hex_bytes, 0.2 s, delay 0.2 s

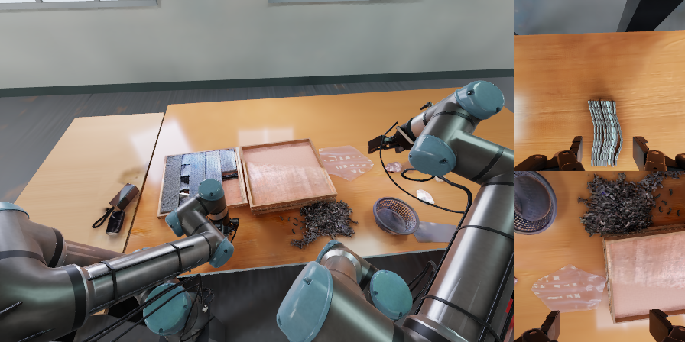R 406 513 517, -7 89 45, -100 -4 -6, 87. L -143 868 399, 1 100 -1, -100 1 -7, 54. Camera 925, 0 76 64, 100 1 0

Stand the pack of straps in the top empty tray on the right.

80080080080080080000A7FF7FD83B800800800619
